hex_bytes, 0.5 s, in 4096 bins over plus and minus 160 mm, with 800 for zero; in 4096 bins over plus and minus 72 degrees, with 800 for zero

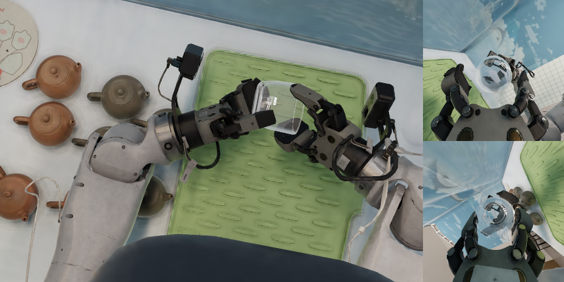R 116 834 242, -70 24 67, -13 88 -45, 77. L 90 830 247, 94 -21 27, -3 -84 -53, 105. Camera 1012, 0 97 22, 100 0 0

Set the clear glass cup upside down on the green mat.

80080080080080080074E7F88008008037FE801256
